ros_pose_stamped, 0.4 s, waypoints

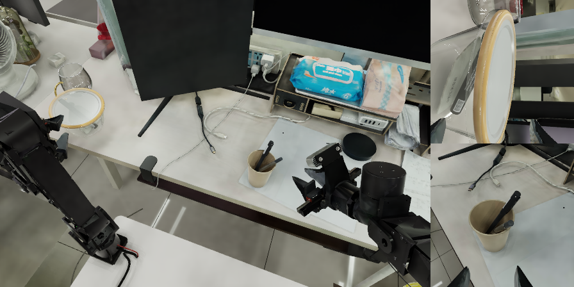R 258 -84 168, 51 72 -48, 81 -58 0, 34. L 234 592 85, 96 22 -18, 20 -8 98, 65. Camera -137 -28 726, 58 23 -78, 36 -93 0
right_pose: {position: {x: 0.2584, y: -0.0843, z: 0.1677}, orientation: {x: -0.764, y: -0.394, z: -0.454, w: 0.234}}
right_gripper: {position: 0.0338}
left_pose: {position: {x: 0.2337, y: 0.5924, z: 0.0850}, orientation: {x: 0.517, y: 0.568, z: 0.524, w: 0.368}}
left_gripper: {position: 0.0652}

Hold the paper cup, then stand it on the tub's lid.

right_pose: {position: {x: 0.2584, y: -0.0845, z: 0.1678}, orientation: {x: -0.764, y: -0.394, z: -0.454, w: 0.234}}
right_gripper: {position: 0.0335}
left_pose: {position: {x: 0.2114, y: 0.5675, z: 0.0869}, orientation: {x: 0.541, y: 0.535, z: 0.535, w: 0.368}}
left_gripper: {position: 0.0662}
